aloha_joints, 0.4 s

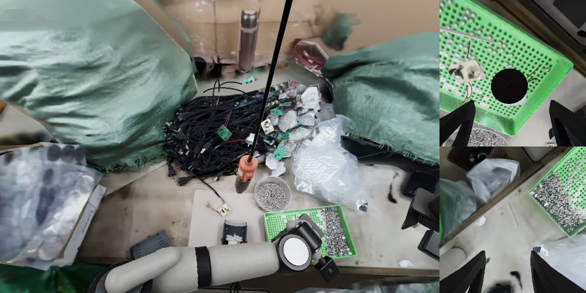R joints -69 60 -65 -53 2 -69 -93, 381 -419 233, -28 1 -96, 60 78 -17, 42. L joints -53 -3 -79 -84 -32 27 -78, 370 -177 92, 1 -2 -100, -60 80 -2, 72. Camera 296 8 788, 46 3 -89, 3 -100 -2
[-0.930, -0.054, -1.380, -1.472, -0.553, 0.479, -1.359, 0.80, -1.207, 1.040, -1.137, -0.921, 0.027, -1.197, -1.623, 0.47]

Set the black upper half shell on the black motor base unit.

[-1.018, 0.184, -1.373, -1.631, -0.523, 0.209, -1.356, 0.81, -1.207, 1.040, -1.138, -0.921, 0.027, -1.197, -1.623, 0.48]
